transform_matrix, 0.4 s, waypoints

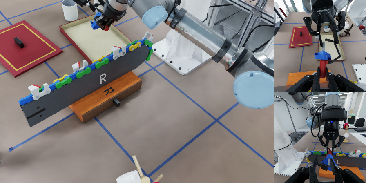R 387 -190 317, -12 89 -44, 99 10 -7, 48. L 414 -106 280, -3 -50 -87, -100 6 0, 21. Camera 936 621 904, -47 -46 -75, -75 66 7
right matrix: 0.021 0.992 -0.120 0.387 0.447 0.098 0.889 -0.190 0.894 -0.073 -0.442 0.317; gripper: 0.048
left matrix: -0.055 -0.998 -0.031 0.414 -0.863 0.063 -0.501 -0.106 0.502 0.000 -0.865 0.280; gripper: 0.021

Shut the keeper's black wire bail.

right matrix: 0.024 0.971 -0.238 0.393 0.448 0.203 0.871 -0.192 0.894 -0.127 -0.430 0.318; gripper: 0.038
left matrix: -0.055 -0.998 -0.032 0.414 -0.863 0.063 -0.501 -0.106 0.502 0.000 -0.865 0.280; gripper: 0.000
